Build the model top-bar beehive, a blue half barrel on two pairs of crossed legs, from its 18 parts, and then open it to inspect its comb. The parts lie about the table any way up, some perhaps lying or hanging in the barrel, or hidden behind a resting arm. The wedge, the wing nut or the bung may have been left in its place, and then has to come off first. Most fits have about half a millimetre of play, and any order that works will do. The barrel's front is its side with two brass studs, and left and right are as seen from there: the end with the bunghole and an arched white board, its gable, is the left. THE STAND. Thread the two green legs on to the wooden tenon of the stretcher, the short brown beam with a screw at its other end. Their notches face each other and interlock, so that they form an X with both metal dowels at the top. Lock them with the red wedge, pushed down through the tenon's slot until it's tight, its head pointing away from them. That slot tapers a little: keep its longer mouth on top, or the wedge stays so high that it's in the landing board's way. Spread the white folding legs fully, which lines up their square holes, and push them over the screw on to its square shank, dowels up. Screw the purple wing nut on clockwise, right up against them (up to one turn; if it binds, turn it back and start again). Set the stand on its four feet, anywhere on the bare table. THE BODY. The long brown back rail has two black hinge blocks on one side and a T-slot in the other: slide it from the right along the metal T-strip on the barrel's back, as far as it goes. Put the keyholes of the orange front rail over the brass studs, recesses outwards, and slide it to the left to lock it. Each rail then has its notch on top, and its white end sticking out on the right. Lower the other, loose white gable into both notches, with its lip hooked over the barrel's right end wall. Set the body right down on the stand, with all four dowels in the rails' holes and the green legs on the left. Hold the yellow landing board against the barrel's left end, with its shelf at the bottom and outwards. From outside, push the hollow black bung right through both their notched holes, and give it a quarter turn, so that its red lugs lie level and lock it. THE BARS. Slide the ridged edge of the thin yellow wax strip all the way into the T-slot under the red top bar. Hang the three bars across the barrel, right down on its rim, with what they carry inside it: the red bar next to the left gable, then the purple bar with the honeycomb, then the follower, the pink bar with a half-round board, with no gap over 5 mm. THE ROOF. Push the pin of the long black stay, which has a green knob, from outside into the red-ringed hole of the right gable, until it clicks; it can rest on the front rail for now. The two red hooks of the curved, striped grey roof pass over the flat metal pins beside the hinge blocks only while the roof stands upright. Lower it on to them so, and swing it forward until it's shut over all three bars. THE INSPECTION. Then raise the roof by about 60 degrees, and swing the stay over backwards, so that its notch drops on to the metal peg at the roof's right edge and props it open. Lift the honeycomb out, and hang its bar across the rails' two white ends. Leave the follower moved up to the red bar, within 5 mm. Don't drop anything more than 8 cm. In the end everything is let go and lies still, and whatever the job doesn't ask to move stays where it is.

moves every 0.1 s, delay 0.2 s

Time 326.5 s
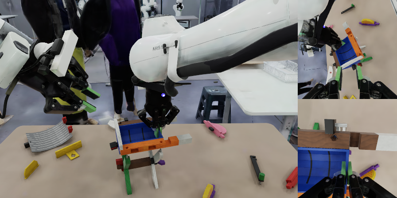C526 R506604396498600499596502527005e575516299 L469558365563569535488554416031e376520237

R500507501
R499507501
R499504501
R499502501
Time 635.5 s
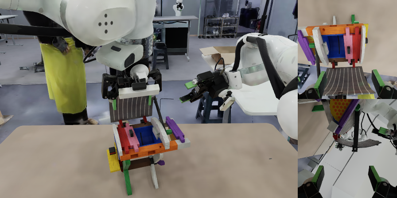C526 R527584429410516459509416447088e592552343 L488573385493597524404500474087e406509285

hold
hold
hold
hold
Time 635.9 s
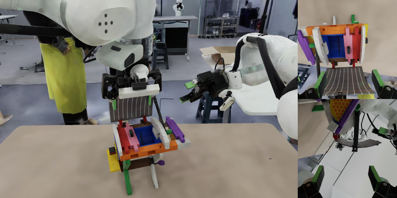C526 R527584429410516459509416447088e592552343 L488573385493597524404500474087e406509285

hold
hold
hold
hold
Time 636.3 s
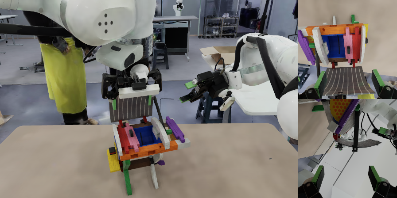C526 R527584429410516459509416447088e592552343 L488573385493597524404500474087e406509285

done
